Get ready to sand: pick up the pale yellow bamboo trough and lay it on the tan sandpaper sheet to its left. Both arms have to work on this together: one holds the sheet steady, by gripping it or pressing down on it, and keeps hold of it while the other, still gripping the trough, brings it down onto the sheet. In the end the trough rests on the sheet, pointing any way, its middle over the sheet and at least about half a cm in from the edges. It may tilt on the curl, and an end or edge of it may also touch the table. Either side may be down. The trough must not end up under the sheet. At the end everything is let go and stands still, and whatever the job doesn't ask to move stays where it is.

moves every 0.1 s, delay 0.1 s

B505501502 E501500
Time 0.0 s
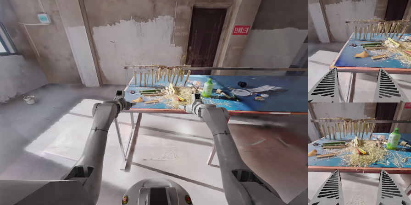C530 R566616439502544590600498499119e553593283 L449611441500543590600501499119e437592285 E500530

B510502501
B514503500
B518504500
B520504501
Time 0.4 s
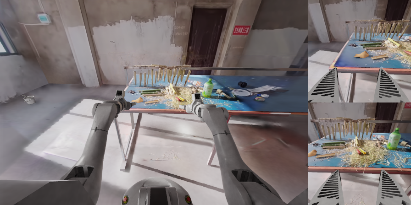C530 R566616441502544590600498499119e553593284 L448611443500543590600501499119e436592287 E500530

B521505501
B522505500
B522506500
B522506500
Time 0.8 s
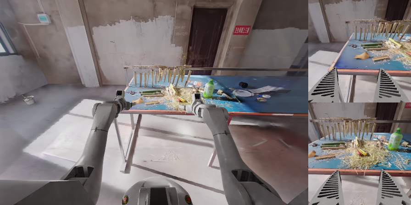C530 R566615442502544590600498499119e553592285 L449609444500543590600501499119e437590288 E500530

B522506500
B522506500
B522506500
B522506500
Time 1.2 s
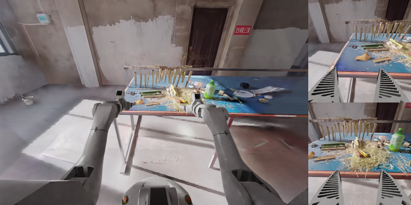C530 R566615439501544590600498499119e554592282 L448610440500543590600501500119e437591283 E500530

B522506500
B522506500
B522506500
B522506500
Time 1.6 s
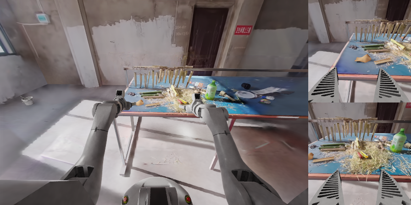C530 R565620439502544590600498499119e552597283 L447614441500543590600501499119e435595285 E500530

B522506500
B522506500
B522506500
B522506500
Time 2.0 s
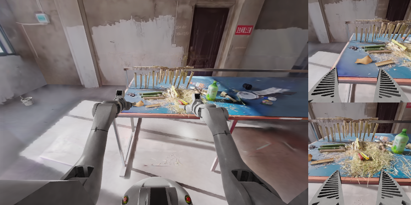C529 R566616447501544590600498500119e554594290 L448611448500543590600501500119e437592292 E500530

B522506500
B522506500
B522506500
B522506500
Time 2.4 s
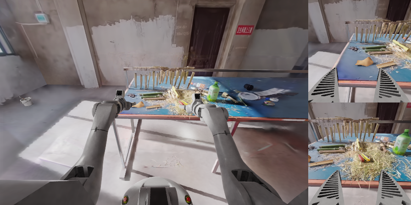C530 R567616441502544590600498499119e555593284 L450611443500543590600501499119e438592286 E500530

B522506500
B522506500
B522506500
B522506500
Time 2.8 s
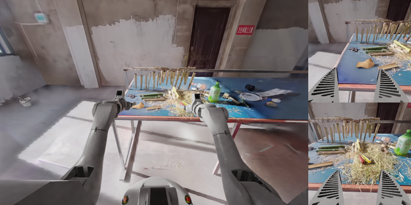C530 R570616442500544590600498501119e560593285 L452610442499543590600501501119e443591285 E500530

B522506500
B522506500
B522506500
B522506500
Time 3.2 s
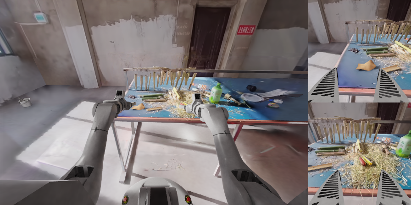C530 R563615441502544590600498499119e551593285 L446610443500543590600501499119e434591287 E500530

B522506500
B522506500
B522506500
B522506500
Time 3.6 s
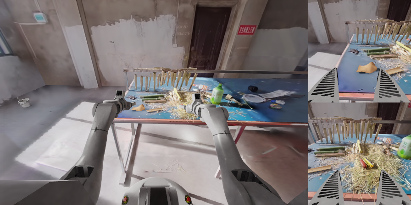C529 R570616444502544590600498499119e558593287 L452611446500543590600501499119e441591289 E500530

B522506500
B522506500
B522506500
B522506500
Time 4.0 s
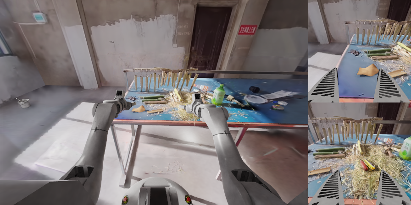C530 R567614439501544590600498500119e555591282 L450609441500543590600501500119e439589284 E500530

B522506500
B522506500
B522506500
B522506500
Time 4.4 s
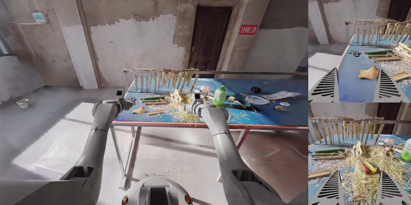C529 R564615444502544590600498499119e551592287 L446610446501543590600501499119e434590290 E500530

B522506500
B522506500
B522506500
B522506500
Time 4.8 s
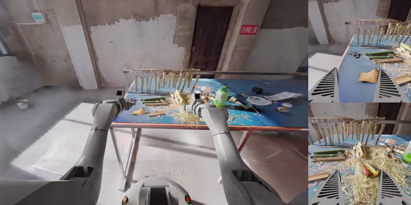C530 R567616442501544590600498499119e554593285 L449611444500543590600501500119e438592287 E500530

B522506500
B522506500
B522506500
B522506500
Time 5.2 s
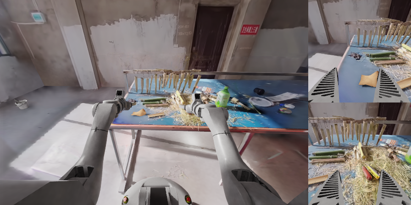C530 R568616442501544590600498500119e557593285 L450611442499543590600501500119e441591285 E500530

B522506500
B522506500
B522506500
B522506500
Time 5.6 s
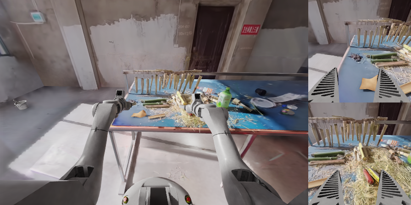C529 R566612442502544590600498499119e554589286 L449607444500543590600501499119e437588288 E500530

B522506500
B522506500
B522506500
B522506500
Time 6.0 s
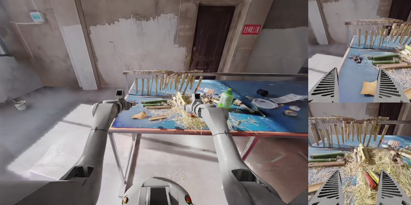C529 R565614443502544590600498499119e553591286 L448609445500543590600501499119e436590288 E500530

B522506500
B522506500
B522506500
B522506500
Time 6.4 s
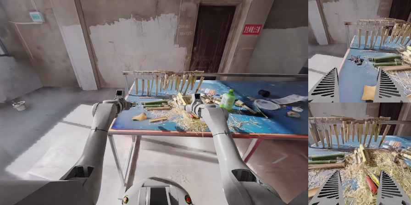C529 R564614442501544590600498499119e552592285 L447609443500543590600501500119e436590286 E500530

B522506500
B522506500
B522506500
B522506500
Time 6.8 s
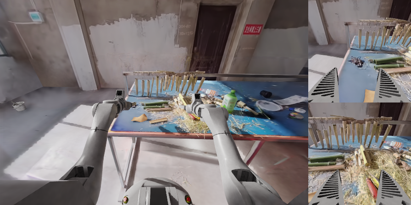C530 R565611439501544590600498500119e554588282 L447606440499543590600501500119e437587283 E500530

B522506500
B522506500
B522506500
B522506500
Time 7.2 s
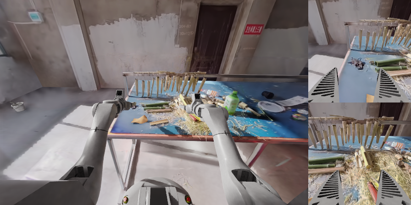C530 R566618440502544590600498499119e554595283 L448613441500543590600501499119e437593285 E500530

B522506500
B522506500
B522506500
B522505500
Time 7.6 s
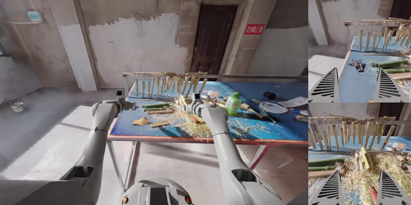C529 R568617445501544590600498500119e556594288 L450612446500543590600501500119e440593289 E500530

B521505500
B521506500
B521506500
B522506500
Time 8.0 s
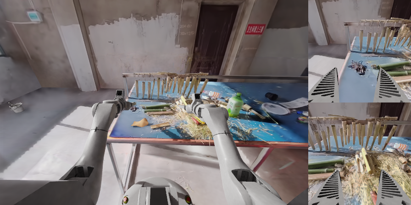C529 R567613449502544590600498499119e554590292 L450608451501543590600501499119e438589294 E500530

B522506500
B522506500
B522506500
B522506500
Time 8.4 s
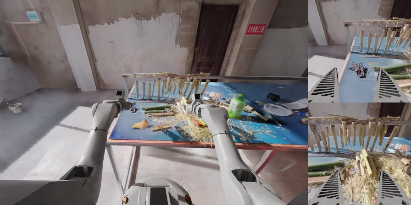C530 R565617441501544590600498499119e553594284 L448612442500543590600501500119e437593285 E500530

B522506500
B522506500
B522506500
B522506500
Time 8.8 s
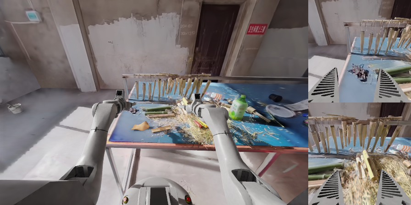C529 R565615441502544590600498498119e551592284 L447610444501543590600501499119e435591287 E500530

B522506500
B517505500
B512504500
B508503500
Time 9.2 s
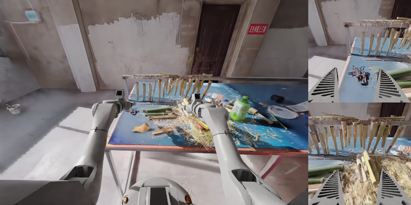C530 R567618440503544590600498498119e552595283 L450613444502543590600501498119e436593287 E500530

B505502500
hold
hold
hold
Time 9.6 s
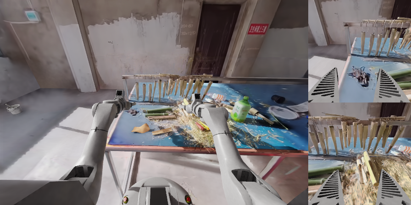C530 R568618439503544590600498498119e552595283 L450613443502543590600501498119e435593286 E500530

hold
L507501495499504500460
L513502491499507501460
L523506484498512502471
L529510478496516502500
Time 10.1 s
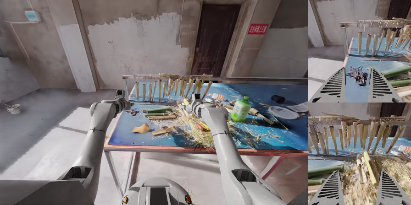C530 R568618439503544590600498498119e552595283 L455612440510544589599502488073e432593285 E500530

L517509484497511502500
L516508485498510502500
L527509480497514502500
L519508485498510502500
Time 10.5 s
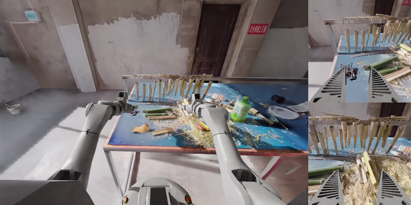C530 R568618439503544590600498498119e552595283 L465615433525547585595504470070e425592284 E500530

L517509485497511502500
L527510480497515502500
L516506486498510502500
L517505487498510501500
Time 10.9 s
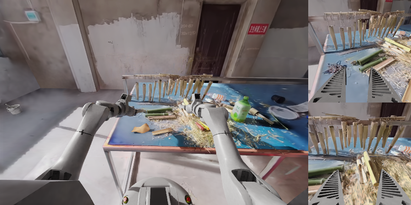C530 R568618439503544590600498498119e552595283 L472618427536551578589505456070e418589284 E500530

L527508482497515501500
L518506487498511502500
L515506488499510502500
L525508482498514502500
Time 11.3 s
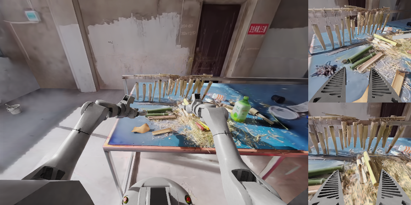C530 R568618439503544590600498498119e552595283 L481620421548553570580505441070e414585285 E500530

L517506487498510501500
L516506489498510501500
L525511483498515502500
L517507488499511502500
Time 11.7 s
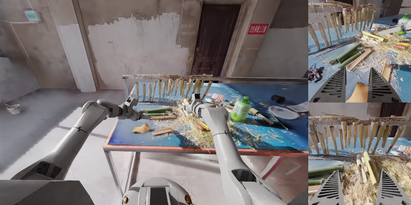C530 R568618439503544590600498498119e552595283 L491625414559557557567505426070e411581289 E500530

L515507489498510502500
L523513483497514502500
L515508490499510501500
L513509492499510501500
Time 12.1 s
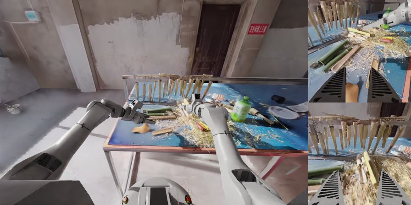C530 R568618439503544590600498498119e552595283 L498628409565559547556504417070e410577293 E500530

L520516486498514502500
L513512491498510502500
L507510497499508501500
L508514495499509501500
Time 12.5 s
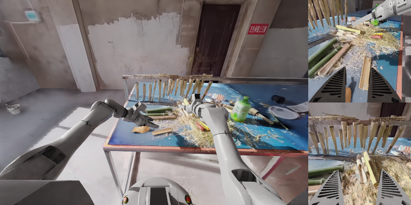C530 R568618439503544590600498498119e552595283 L504634404571562534542502409070e411574298 E500530

L508513496499508501500
L506510497499506501500
L505508497500505501500
L504507498500504501500
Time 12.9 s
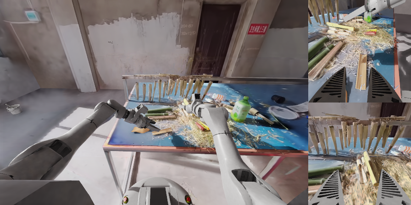C530 R568618439503544590600498498119e552595283 L507639402573563526533501406070e414571302 E500530

L502507499500504501500
L501506500499503501500
L501506500499503500500
L502506499500503500500
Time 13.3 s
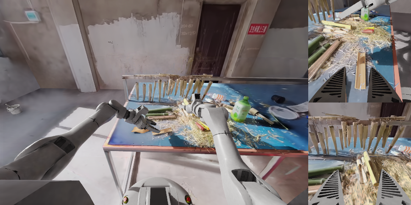C530 R568618439503544590600498498119e552595283 L507642402574564523529500404070e415570304 E500530

L501506499500503501500e501491508
L501504499e500492506
L497498504
L499499501
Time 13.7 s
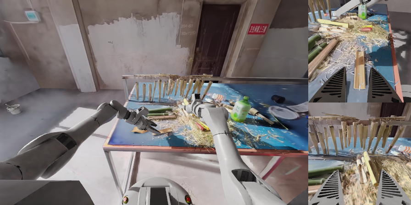C530 R568618439503544590600498498119e552595283 L508643402574564520526500404070e416568306 E500530

hold
hold
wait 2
L499501498
L498503496
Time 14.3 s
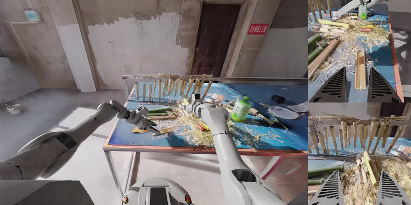C530 R568618439503544590600498498119e552595283 L508643402574564521526501404070e416568306 E500530

L497506495
L497507495
L498506496500501499500
L499506498
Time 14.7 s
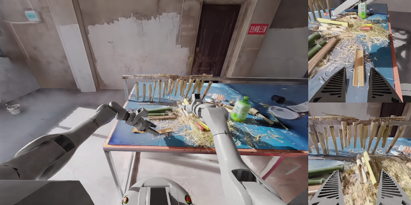C530 R568618439503544590600498498119e552595283 L507645400574564520526501403070e415569305 E500530

L500507498
L501506498
L501506498e499496503
L501506498e499495503
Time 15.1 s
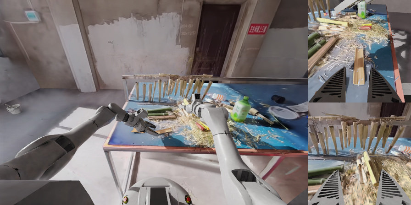C530 R568618439503544590600498498119e552595283 L507648399575564519525500403070e415569305 E500530

L497502503
L498501502
hold
hold
